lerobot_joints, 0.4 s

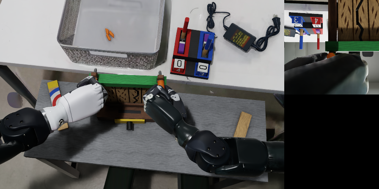R joints -60 -28 74 -24 -105 -5 40, 456 27 145, 88 3 -48, -3 100 0, 15, tips -29 90 166, -31 131 175, -32 98 117, -51 101 113, -69 103 108. L joints -41 62 -54 -24 93 -8 -3, 449 198 142, 87 3 -49, 4 -100 0, 17, tips -12 101 167, -14 139 177, 0 104 118, 20 108 119, 38 109 119. Camera 150 50 875, 36 3 -93, 8 -100 0
{"right_j1.pos": -59.6, "right_j2.pos": -28.0, "right_j3.pos": 73.8, "right_j4.pos": -23.7, "right_j5.pos": -104.7, "right_j6.pos": -4.9, "right_j7.pos": 40.3, "right_grip.pos": 16, "right_thumb_x.pos": -28.9, "right_thumb_y.pos": 89.7, "right_thumb_z.pos": 165.8, "right_index_x.pos": -31.0, "right_index_y.pos": 130.9, "right_index_z.pos": 175.0, "right_middle_x.pos": -32.5, "right_middle_y.pos": 97.8, "right_middle_z.pos": 116.8, "right_ring_x.pos": -51.2, "right_ring_y.pos": 100.5, "right_ring_z.pos": 112.9, "right_little_x.pos": -68.8, "right_little_y.pos": 102.9, "right_little_z.pos": 107.6, "left_j1.pos": -41.3, "left_j2.pos": 62.4, "left_j3.pos": -54.3, "left_j4.pos": -24.2, "left_j5.pos": 92.6, "left_j6.pos": -7.8, "left_j7.pos": -2.5, "left_grip.pos": 18, "left_thumb_x.pos": -12.2, "left_thumb_y.pos": 100.8, "left_thumb_z.pos": 167.2, "left_index_x.pos": -13.9, "left_index_y.pos": 139.2, "left_index_z.pos": 177.2, "left_middle_x.pos": 0.2, "left_middle_y.pos": 104.3, "left_middle_z.pos": 117.6, "left_ring_x.pos": 19.8, "left_ring_y.pos": 107.6, "left_ring_z.pos": 119.2, "left_little_x.pos": 37.6, "left_little_y.pos": 109.4, "left_little_z.pos": 119.4}

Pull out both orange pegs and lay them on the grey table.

{"right_j1.pos": -59.6, "right_j2.pos": -28.0, "right_j3.pos": 73.8, "right_j4.pos": -23.7, "right_j5.pos": -104.7, "right_j6.pos": -4.9, "right_j7.pos": 40.3, "right_grip.pos": 0, "right_thumb_x.pos": -28.9, "right_thumb_y.pos": 89.7, "right_thumb_z.pos": 165.8, "right_index_x.pos": -31.0, "right_index_y.pos": 130.9, "right_index_z.pos": 174.9, "right_middle_x.pos": -32.5, "right_middle_y.pos": 97.8, "right_middle_z.pos": 116.8, "right_ring_x.pos": -51.2, "right_ring_y.pos": 100.5, "right_ring_z.pos": 112.9, "right_little_x.pos": -68.8, "right_little_y.pos": 102.9, "right_little_z.pos": 107.6, "left_j1.pos": -41.6, "left_j2.pos": 62.6, "left_j3.pos": -54.2, "left_j4.pos": -24.8, "left_j5.pos": 92.1, "left_j6.pos": -8.0, "left_j7.pos": -3.1, "left_grip.pos": 25, "left_thumb_x.pos": -12.2, "left_thumb_y.pos": 100.7, "left_thumb_z.pos": 167.2, "left_index_x.pos": -13.9, "left_index_y.pos": 139.2, "left_index_z.pos": 177.2, "left_middle_x.pos": 0.2, "left_middle_y.pos": 104.3, "left_middle_z.pos": 117.6, "left_ring_x.pos": 19.8, "left_ring_y.pos": 107.6, "left_ring_z.pos": 119.2, "left_little_x.pos": 37.6, "left_little_y.pos": 109.4, "left_little_z.pos": 119.4}
